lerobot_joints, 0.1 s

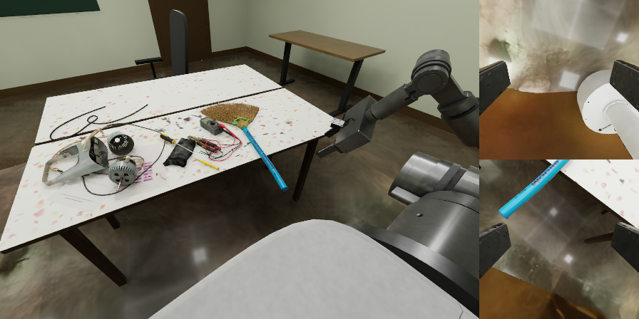R joints 83 -10 -47 -119 88 96 -4, 329 -611 191, 53 5 -85, 40 -89 20, 94. L joints -125 -83 106 -110 -24 140 -29, 483 432 50, 1 -1 -100, 0 -100 1, 94. Torso joints 86. Base. Head -36 42. Camera 47 -35 626, 60 -44 -67, -59 -81 1
{"right_j1.pos": 83.4, "right_j2.pos": -9.7, "right_j3.pos": -47.3, "right_j4.pos": -119.3, "right_j5.pos": 87.8, "right_j6.pos": 96.0, "right_j7.pos": -3.5, "right_grip.pos": 100, "left_j1.pos": -125.4, "left_j2.pos": -83.4, "left_j3.pos": 106.5, "left_j4.pos": -110.3, "left_j5.pos": -24.3, "left_j6.pos": 139.9, "left_j7.pos": -29.3, "left_grip.pos": 100, "t1.pos": 86.0, "forward.pos": 0.0, "left.pos": 0.0, "turn_left.pos": 0.0, "pan.pos": -35.8, "tilt.pos": 42.0}

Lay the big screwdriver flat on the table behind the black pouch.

{"right_j1.pos": 83.4, "right_j2.pos": -9.7, "right_j3.pos": -47.3, "right_j4.pos": -119.3, "right_j5.pos": 87.8, "right_j6.pos": 96.0, "right_j7.pos": -3.5, "right_grip.pos": 100, "left_j1.pos": -125.4, "left_j2.pos": -83.4, "left_j3.pos": 106.5, "left_j4.pos": -110.3, "left_j5.pos": -24.3, "left_j6.pos": 139.9, "left_j7.pos": -29.3, "left_grip.pos": 100, "t1.pos": 86.0, "forward.pos": 8.9, "left.pos": 3.8, "turn_left.pos": 0.9, "pan.pos": -35.7, "tilt.pos": 41.9}
